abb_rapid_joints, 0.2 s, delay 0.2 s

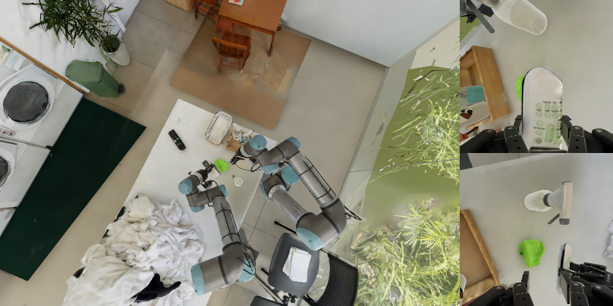R joints 61 -125 129 -99 -66 -11, 351 -224 254, 26 31 -91, 24 90 38, 44. L joints 47 -68 107 -144 -119 -27, 458 -116 124, -15 -51 -84, 30 79 -53, 53. Camera 300 -69 1551, 7 -14 -99, -89 -46 0
T_ROB_R: MoveAbsJ [61.4,-124.7,129.3,-99.3,-66.3,-11.0], vmax, fine, tool0;
T_ROB_R: g_MoveTo 44.1;
T_ROB_L: MoveAbsJ [47.0,-68.4,106.9,-144.3,-118.9,-26.9], vmax, fine, tool0;
T_ROB_L: g_MoveTo 53.2;

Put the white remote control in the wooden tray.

T_ROB_R: g_MoveTo 43.6;
T_ROB_L: MoveAbsJ [46.1,-66.8,108.7,-154.2,-130.7,-31.9], vmax, fine, tool0;
T_ROB_L: g_MoveTo 13.3;
